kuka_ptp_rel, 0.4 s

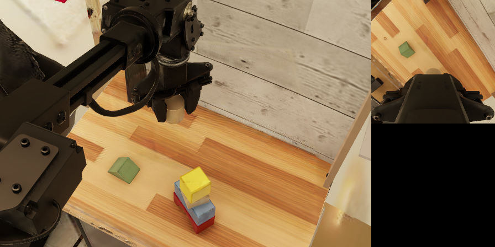R joints 2 6 16 1 69 -48, 305 11 147, -1 1 -100, 75 -66 -1, 27. Camera -12 -155 636, 51 24 -83, 43 -90 0

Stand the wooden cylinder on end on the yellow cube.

PTP_REL {A1 -5.31, A2 -6.22, A3 6.38, A4 -0.05, A5 -0.22, A6 -5.44}
GRIP(16.8)
